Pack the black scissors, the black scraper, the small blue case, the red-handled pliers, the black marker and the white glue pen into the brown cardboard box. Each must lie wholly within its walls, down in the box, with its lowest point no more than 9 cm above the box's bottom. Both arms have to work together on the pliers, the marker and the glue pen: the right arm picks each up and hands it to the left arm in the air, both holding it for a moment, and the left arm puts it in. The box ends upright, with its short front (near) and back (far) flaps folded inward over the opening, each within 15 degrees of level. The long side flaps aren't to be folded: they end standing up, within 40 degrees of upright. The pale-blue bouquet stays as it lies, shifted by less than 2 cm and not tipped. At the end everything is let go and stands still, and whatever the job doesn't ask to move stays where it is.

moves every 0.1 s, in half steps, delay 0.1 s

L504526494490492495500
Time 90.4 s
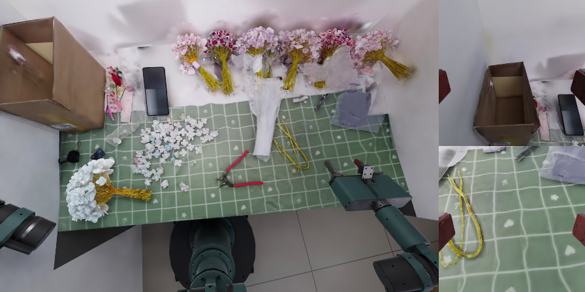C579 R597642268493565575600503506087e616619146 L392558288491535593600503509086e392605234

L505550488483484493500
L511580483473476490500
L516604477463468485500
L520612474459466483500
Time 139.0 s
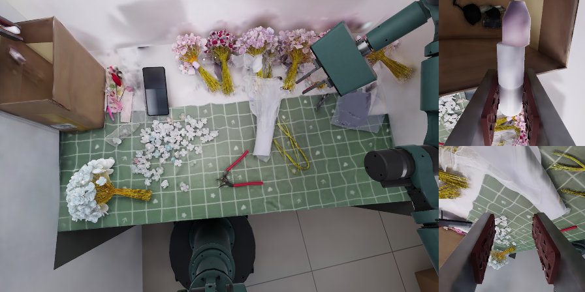C579 R568628321452586483562520424026e601585262 L388598334503596526490474596013e395568252

R602552526517484461500 L482598497487498511500
R600554524517486463500 L501610484484500505500
R598558524517488463500 L512610479484500499500
R591556521515488467500 L512612475484500497500
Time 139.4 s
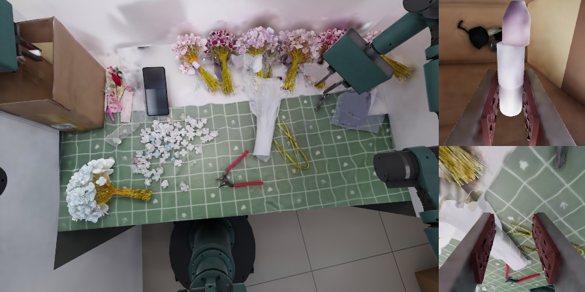C579 R590640327481598493575510434026e606585261 L386621331498599516489484598013e394574251

R585552519513488469500 L512612475486500499500
R563538513510492477500 L506612476490500499500
R541526509507494485500 L500610476492500499500
R520512506503496492500 L496598476
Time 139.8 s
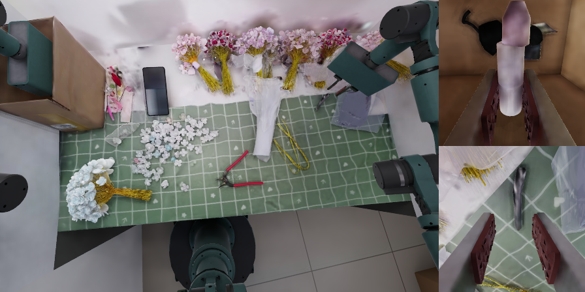C579 R604649330499600500580501440026e609589258 L388645326499600508489492599013e395582248

R504502500 L492586479
L493564489
L498546496
L500528500
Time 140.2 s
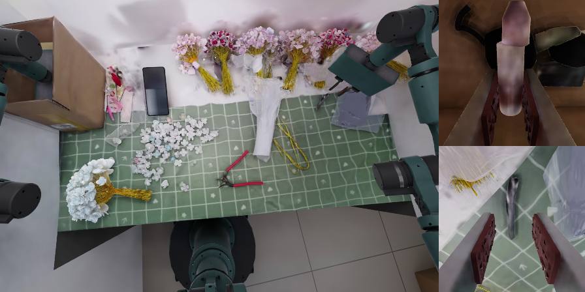C579 R605649330500600500580500440026e609589258 L387660324499600507489493599013e395588246

L500516502
L500506502
hold
hold
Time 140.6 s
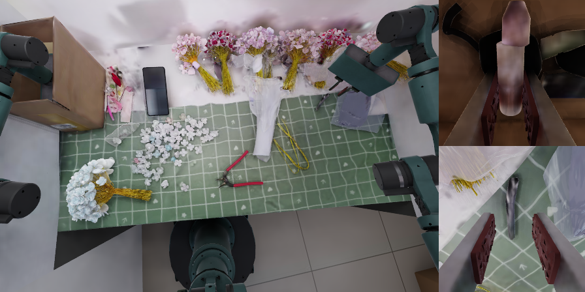C579 R605649330500600500580500440026e609589258 L387662323499600506489493599013e395587246

hold
hold
R498524500 L500500500500500500520
R496546500500498500500 L500500500500500500520
R496560498 L500500500500500500509
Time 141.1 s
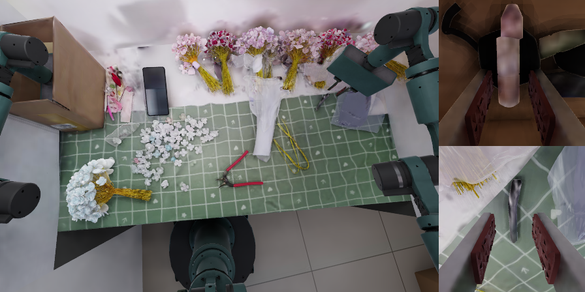C579 R604654331499600500581501441026e608590258 L387662323499600506489493599033e395587246

R496566500500496500500
R498552500
R500536498
R500522500
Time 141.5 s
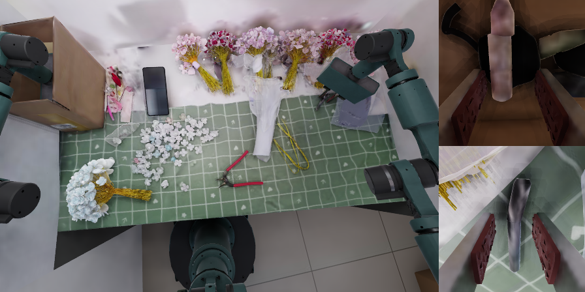C579 R604665331499600500582501442026e606592257 L387662323499600506489493599033e395587246

R500510500
hold
hold
hold
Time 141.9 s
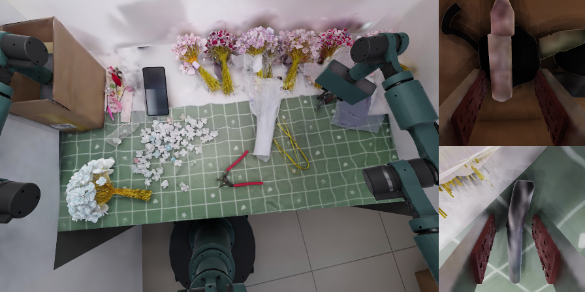C579 R604666330499600500582500442026e605592257 L387662323499600506489493599033e395587246

hold
R500500500500500500495
R500500500500500500495
R500500500500500500489
R500500500500500500489
R500500500500500500491
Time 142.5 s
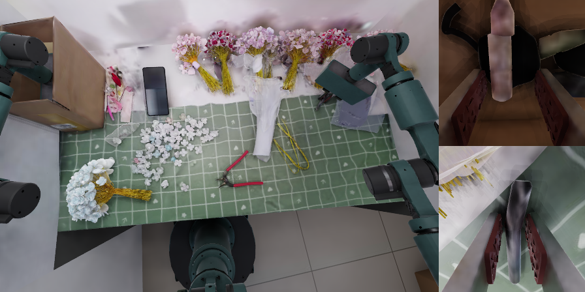C579 R604666330499600500582500442013e605592257 L387662323499600506489493599033e395587246

R500500500500500500493
R500500500500500500494
R500500500500500500495
R500500500500500500495
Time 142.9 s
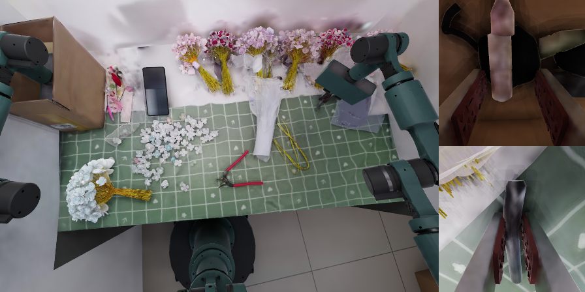C579 R604666330499600500582500442010e605592257 L387662323499600506489493599033e395587246

R500500500500500500505 L502482502
L504464504
R500476500 L505440510
R500454500 L507422513
R496428494500502502500 L507410511
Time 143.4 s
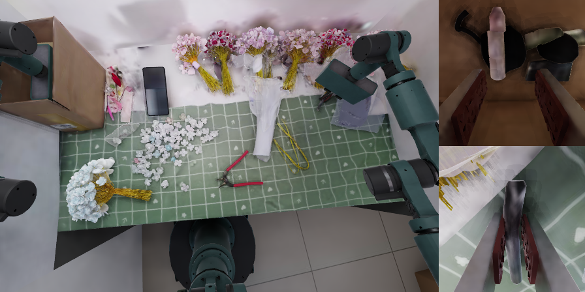C579 R603662330500600500582500443010e606592257 L387650325498600507490493599033e395584247

R491408487498502504500 L505406508504500500500
R465406481495506514500 L502406502508500501500
R442406477490510523500 L500406496510500501500
R418426475485512531500 L497406492512498501500
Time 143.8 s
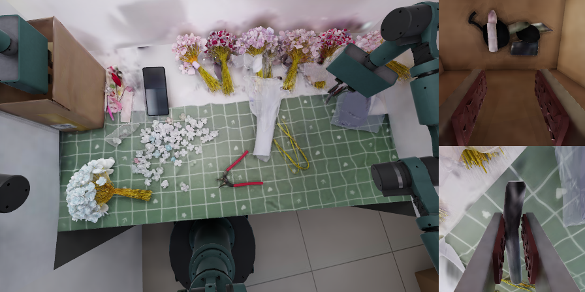C579 R597642326490599495579505439011e608589258 L388628326499599512490488599033e396581249

R398446476483514537500 L497408490512498501500
R392456475481514539500 L501410488512500499500
R390460475481516541500 L505408486512502497500
R388460475481516541500 L522414482509504489500
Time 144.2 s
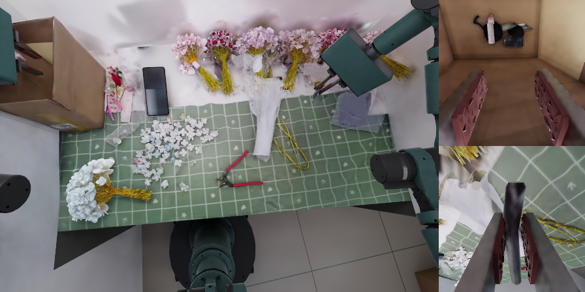C579 R574631321460591485567518428011e603586261 L388609324499598521489479597033e397580249

R390460475481514541500 L538418481507504483500
R390460475481516541500 L560440479502506472500
R390460475481516541500 L576462474499508462500
R390460473481514541500 L586474473497510458500
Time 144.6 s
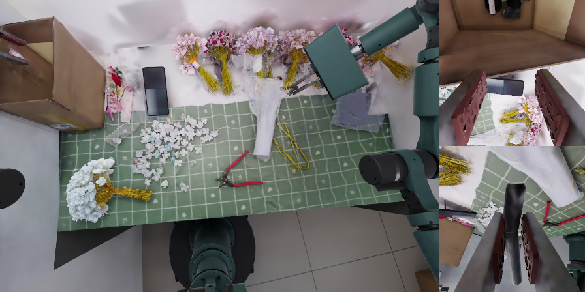C579 R549622315433571479551524417011e597591259 L400595319521595523489479597033e401576250

R390460473481516541500 L594484474494512455500
R390460475483516541500 L595486472494512455500
R390462475483516541500 L593484471494510455500
R390462473481516541500 L593484471492510455500
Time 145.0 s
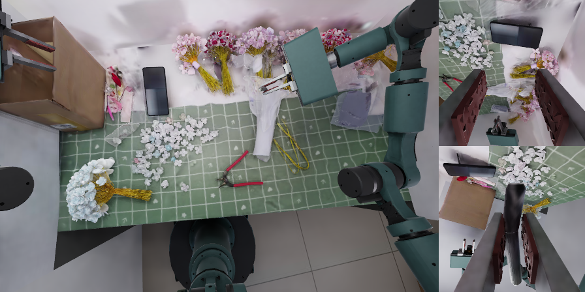C579 R525613310412544481532525409011e588600253 L421591313553583516491487599033e409577249

R390460473481514541500 L593486471494512455500
R390460473481514541500e446542447 L593486471494512455500e533520487
R390460473479516540500e443540441 L595484470492512455500e535524485
R392462475479516538500 L593486469494512455500
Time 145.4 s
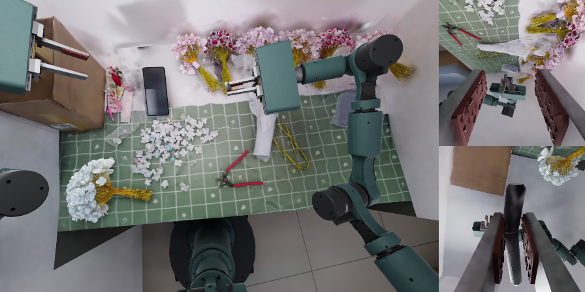C579 R501604305401512489513517402011e575609241 L441588306579561505497495600033e418579247

R392460475481516541500 L593486471494510455500
R398462476481514539500 L593488471493510457500
R404464476483514537500 L592490473493510459500
R427472482488510527500 L580500480496506474500
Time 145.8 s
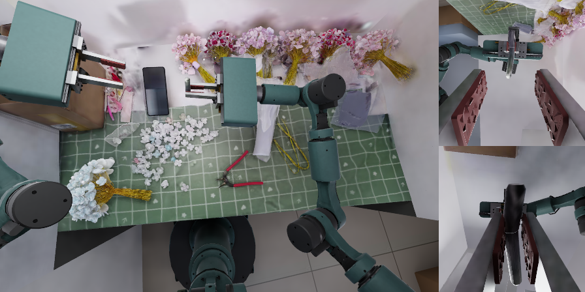C579 R479595300402482501498505400011e561613229 L461585300595532497504500600033e428583242

R451482486491506517500 L571508488499504488500
R476492494495504508500 L561512495
R494498498 L552514496
L540512497
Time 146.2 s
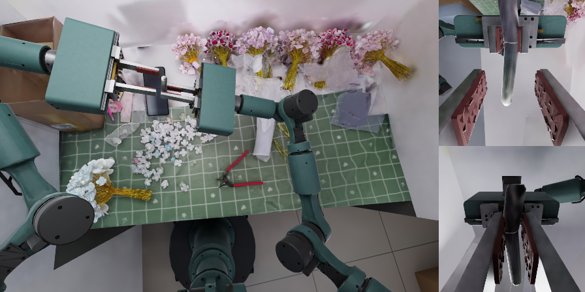C579 R472593298403474504495501400011e555613223 L475587298596526495506500600033e436585238

L534510497
L518506497
hold
hold
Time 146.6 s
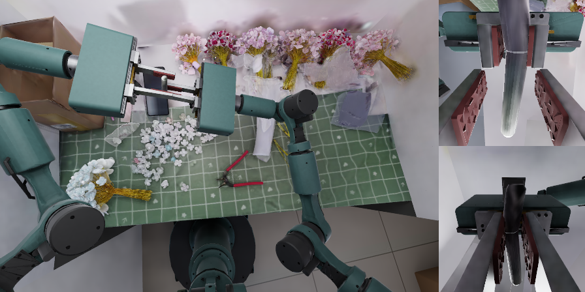C579 R472593298403474505495501400011e555613223 L480588298596526494506500600033e439585237

hold
L500500502500500500495
L500500502500500500495
L500500502500500500489
L500500502500500500489
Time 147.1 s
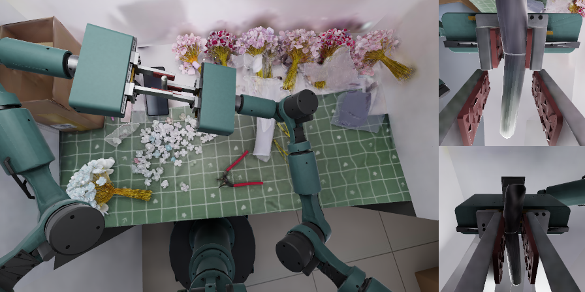C579 R472593298403474505495501400011e555613223 L480588298596526494506500600022e439585237

L500498500500500500489
L500500500500500500490
L500500500500500500492
L500500500500500500494
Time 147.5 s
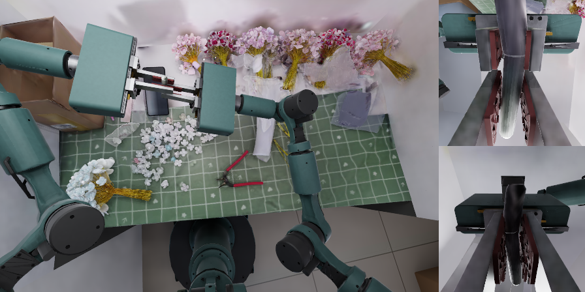C579 R472593298403474505495501400011e555613223 L480588298596526494506500600010e439585237

L500500500500500500495
L500500500500500500495
L500500500500500500495
L500500500500500500505
hold
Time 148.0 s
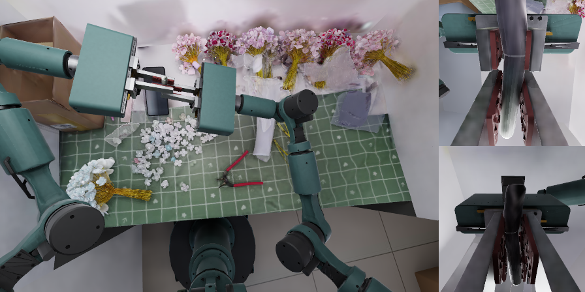C579 R472593298403474505495501400011e555613223 L480588298596526494506500600010e439585237

hold
R500500500500500500540
R502502498500500500540
R524506498500500500540 L476494502
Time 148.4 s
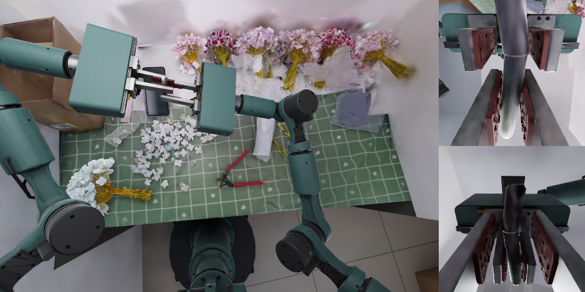C579 R473593298404474505495501400043e556614223 L480588298596526494506500600010e437585237

R545512496500500498540 L452490504500498504500
R560532481504496480525 L422494516503494518500
R571546466507492462508 L404500524504494530500
R556550458510492451500 L393508533506490545500
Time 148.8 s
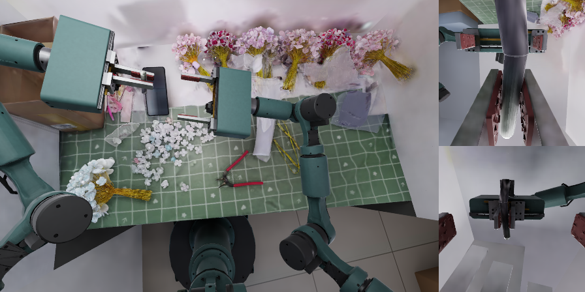C579 R485599294401488501498504400085e561617222 L464587301593538498503499600010e430583241

R538548455511490443500 L390514539508486555500
R530546452513490443500 L390514541507486557500
R530548452513490443500 L390512539508488555500
R532550452511488441500 L388508539508488555500
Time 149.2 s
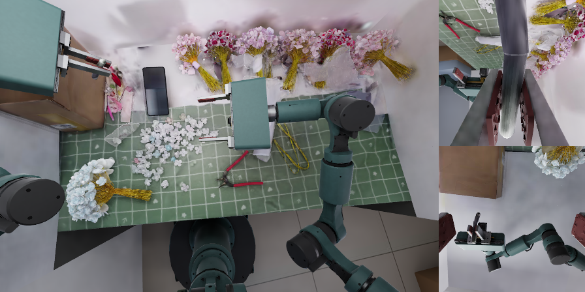C579 R492609284405532495509510401085e567619223 L440591310569572509495493600010e418578248

R534550455513488441500 L387502537506488553500
R534552455513490443500 L387498535506488549500
R534556455511490443500 L387494535508488549500
R538560453511490443500 L387492533506490547500e439476509
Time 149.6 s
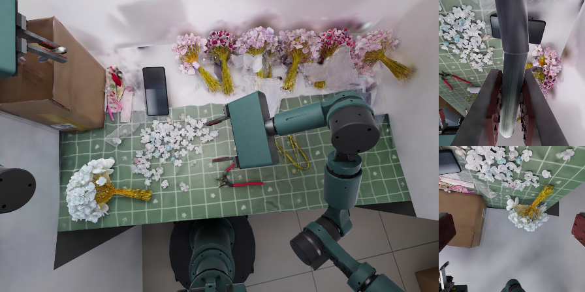C579 R500622273430571492523511403085e569618226 L416591318534592518490485598010e406573251

R540564453511488443500 L387492533504490545500e439474507
R540566453511488443500 L395514530505490541500
R542570455513490441500 L407538529505492535500
R544574455510490445500 L434574523500494522500
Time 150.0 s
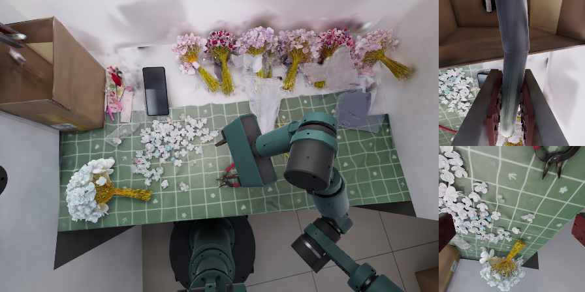C579 R509636264468595496535507407085e568617225 L393594325504597523490477597010e396572252

R544574457508490446500 L459600517499496514500
R533556469507492460500e490508475 L477612510498498506500
R522538478506494474500e492508477 L489616507
R509520487503498488500 L493614507
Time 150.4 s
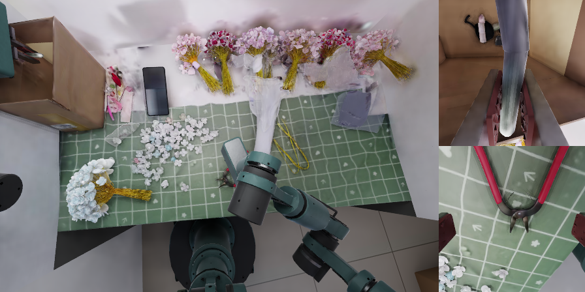C579 R516649257499600500541501409085e567618222 L388617328498597522489478597010e393581248

R502504496 L494616505496500500500
L494616505
L493614507
L496606506
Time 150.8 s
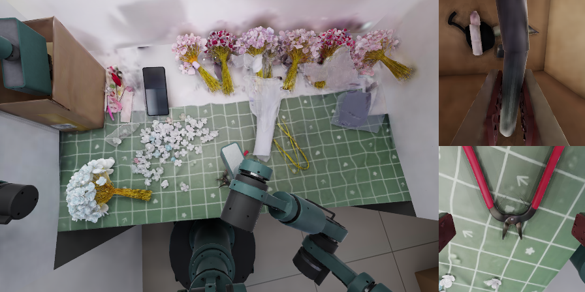C579 R516649256500600500542500409085e566618221 L387642330499598521489479597010e393589244

L498596506
L500570506
L500546506
L500528506
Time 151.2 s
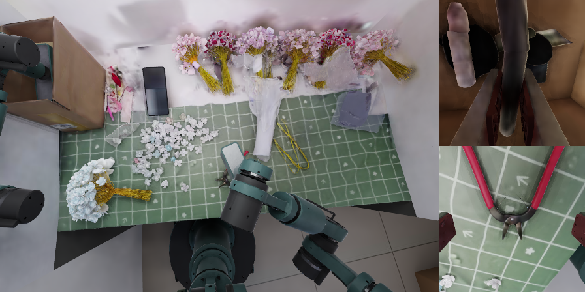C579 R516649256500600500542500409085e566618221 L386659331498598520489480597010e393592243

L500514504
L500506502
hold
hold
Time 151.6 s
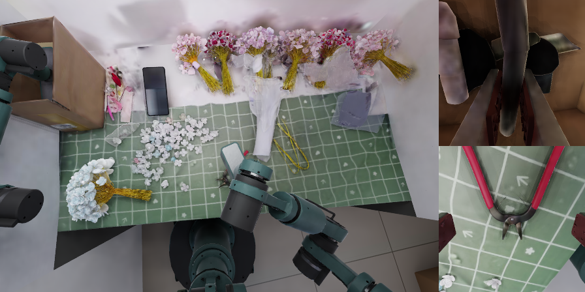C579 R516649256500600500542500409085e567618221 L385660331498598520489480597010e393591243

hold
R500524500 L500500500500500500524
R500546502 L500498500500500500524
R500560500 L500498500500500500511
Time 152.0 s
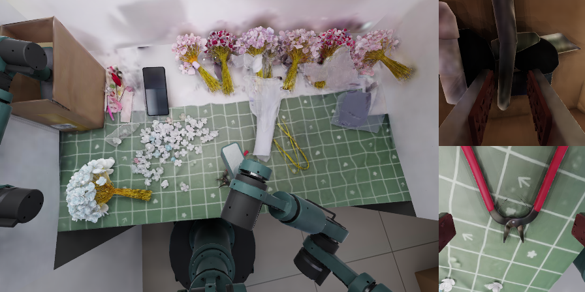C579 R516654257500600500541501409085e568619220 L385660331498598520489480597033e393591243

R500566500
R500552498
R500538498
R500522500
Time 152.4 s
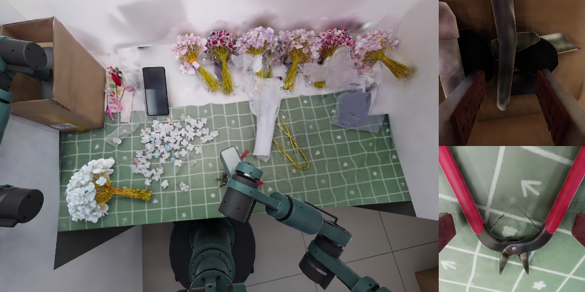C579 R516665256499600500541501409085e571622217 L385660331498598520489480597033e393591243

R502510500
hold
hold
hold
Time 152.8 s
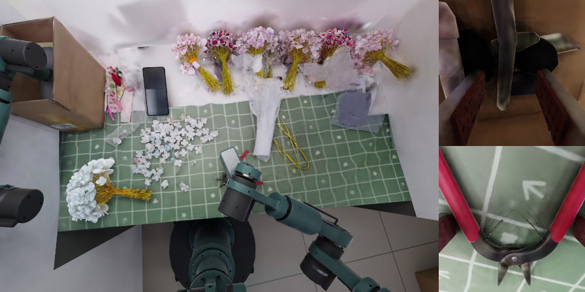C579 R516667256500600500541500409085e572622217 L385660331498598520489480597033e393591243

hold
R500500500500500500495 L500500502500500500540
R500500500500500500495 L500500500500500500540
R500500500500500500489 L500500500500500500525
R500500500500500500489 L500502500500500500507
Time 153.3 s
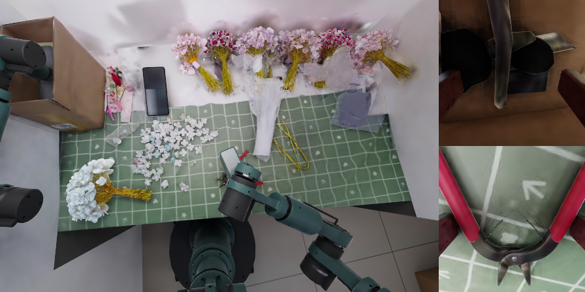C579 R516667256500600500541500409076e572622217 L385660332498598521489479597074e393591243

R500500500500500500489
R500500500500500500489
R500500500500500500489
R500500500500500500489
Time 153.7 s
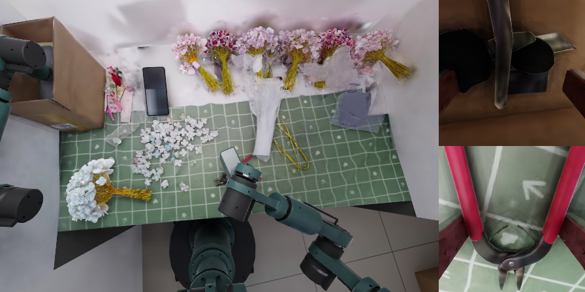C579 R516667256500600500541501409060e572622217 L385660332498598521489479597074e393591243

R500500500500500500489
R500500500500500500489
R500500500500500500489
R500500500500500500489
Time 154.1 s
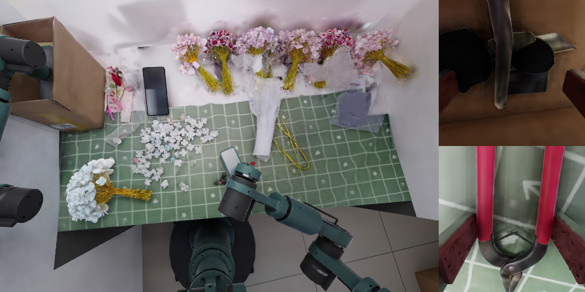C579 R516667256500600500541501409050e572622217 L385660332498598521489479597074e393591243

R500500500500500500495
R500500500500500500495
R500500500500500500495
R500500500500500500505
